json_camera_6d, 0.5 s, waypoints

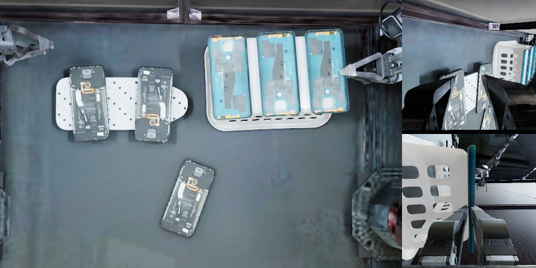R 282 -125 747, -100 6 -6, 5 -4 -100, 2. L -296 -163 711, 74 -18 65, 66 -4 -75, 33. Camera 843, 5 -3 -100
{"right": {"position": [0.282, -0.125, 0.747], "rotation": [0.063, 0.997, -0.037, 0.053, -0.040, -0.998], "gripper": 0.002}, "left": {"position": [-0.296, -0.163, 0.711], "rotation": [-0.166, -0.982, -0.091, 0.656, -0.041, -0.754], "gripper": 0.033}}

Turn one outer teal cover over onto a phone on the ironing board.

{"right": {"position": [0.284, -0.127, 0.724], "rotation": [0.068, 0.998, 0.011, 0.053, 0.007, -0.999], "gripper": 0.000}, "left": {"position": [-0.296, -0.163, 0.711], "rotation": [-0.165, -0.982, -0.089, 0.656, -0.042, -0.753], "gripper": 0.032}}
